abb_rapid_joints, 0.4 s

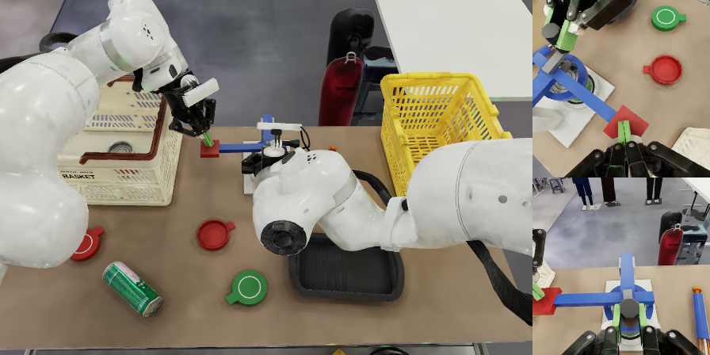R joints 13 7 28 -128 -102 142 127, 542 -37 164, 87 2 -50, 2 -100 0, 23. L joints -29 35 19 -75 -39 88 130, 587 112 150, -40 -41 -82, -72 69 1, 0. Camera -10 -4 864, 57 -2 -82, -2 -100 2
T_ROB_R: MoveAbsJ [13.0,6.6,28.3,-128.2,-102.2,142.3,127.1], vmax, fine, tool0;
T_ROB_R: g_MoveTo 22.6;
T_ROB_L: MoveAbsJ [-28.7,35.0,18.9,-75.4,-39.3,88.2,129.5], vmax, fine, tool0;
T_ROB_L: g_MoveTo 0.1;

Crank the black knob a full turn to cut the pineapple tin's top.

T_ROB_R: MoveAbsJ [10.0,6.8,25.4,-127.5,-106.9,146.8,128.0], vmax, fine, tool0;
T_ROB_R: g_MoveTo 0.0;
T_ROB_L: MoveAbsJ [-28.9,35.3,18.9,-76.1,-39.1,89.1,130.0], vmax, fine, tool0;
